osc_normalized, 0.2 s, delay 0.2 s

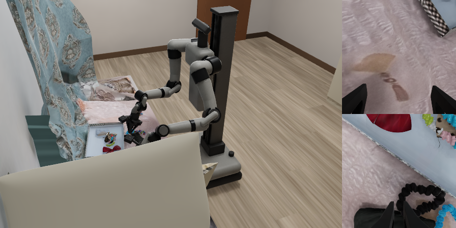R 506 11 75, 37 16 -91, 39 -92 1, 9. L 561 298 121, 49 -42 -76, -66 -75 -1, 61. Base. Camera 786 1517 1242, -29 -77 -56, -94 35 0

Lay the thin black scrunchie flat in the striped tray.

[-0.023, -0.022, -0.082, -0.021, 0.096, -0.182, 0.41, 0.000, 0.000, 0.000, 0.000, 0.000, 0.000, -0.40, 0.000, 0.000, 0.000]
